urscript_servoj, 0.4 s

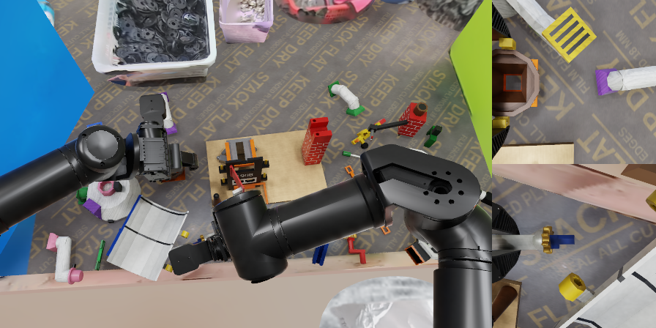R joints -97 -11 109 -117 -64 69 0, 366 54 20, 29 18 -94, 88 35 33, 16. L joints -88 45 -98 -93 150 28 67, 518 183 47, 26 3 -97, 13 -99 0, 89. Camera 146 3 873, 42 0 -91, 0 -100 0
servoj([-1.6861, -0.2005, 1.8939, -2.0435, -1.1085, 1.2050, 0.0042]) # right
rq_move(211) # right
servoj([-1.5355, 0.7817, -1.7190, -1.6168, 2.6122, 0.4867, 1.1717]) # left
rq_move(15) # left

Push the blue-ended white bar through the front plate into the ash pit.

servoj([-1.7860, -0.2724, 1.9748, -2.1356, -0.9853, 1.0894, 0.1300]) # right
rq_move(255) # right
rq_move(125) # left
